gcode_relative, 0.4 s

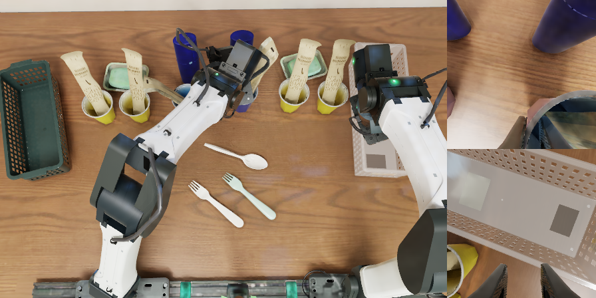R 345 -299 157, 20 -38 -90, -96 -28 -9, 26. L 457 10 94, 47 -6 -88, 14 -98 14, 11. Camera 41 30 900, 32 0 -95, -2 -100 0

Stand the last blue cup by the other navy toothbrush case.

T1 G91 G1 X0.0 Y0.0 Z0.0 A0.0 B0.0 C0.0 S26.4
T2 G91 G1 X-2.7 Y10.2 Z-13.1 A2.9 B0.0 C1.5 S0.0
